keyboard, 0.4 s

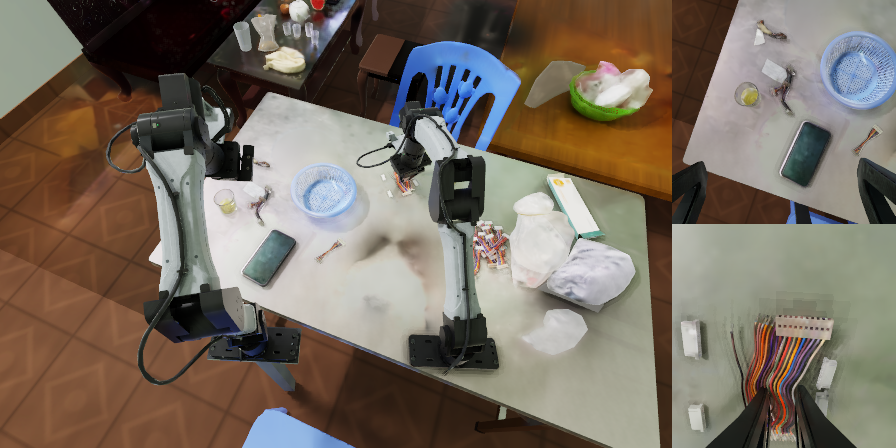R 210 862 676, -1 100 8, 92 -2 39, 19. L -222 566 466, 0 88 48, 100 2 -4, 98. Camera 884, 0 86 51, 100 0 0

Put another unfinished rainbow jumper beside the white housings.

R> w1 i1 z13
